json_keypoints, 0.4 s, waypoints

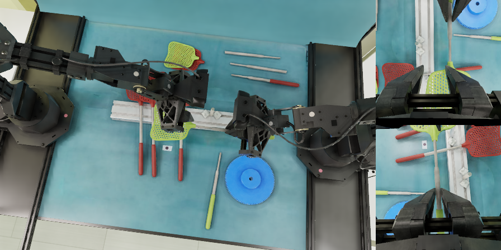R -20 -128 163, 3 61 -79, 100 -4 1, 8. L 10 -20 190, 0 -54 -84, -100 0 0, 35. Camera -239 -27 897, 29 2 -96, 11 -99 1
{"right": {"points": [-24.3, -201.8, 257.5, -34.3, -127.6, 162.8, -6.2, -128.8, 163.0]}, "left": {"points": [10.1, 44.7, 290.4, -17.0, -20.3, 189.5, 37.7, -20.5, 189.8]}}

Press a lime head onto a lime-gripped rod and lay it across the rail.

{"right": {"points": [-34.2, -193.8, 243.6, -32.3, -119.0, 149.2, -12.5, -122.1, 149.3]}, "left": {"points": [64.9, 59.0, 285.1, 36.2, -6.1, 184.6, 91.7, -7.0, 184.6]}}
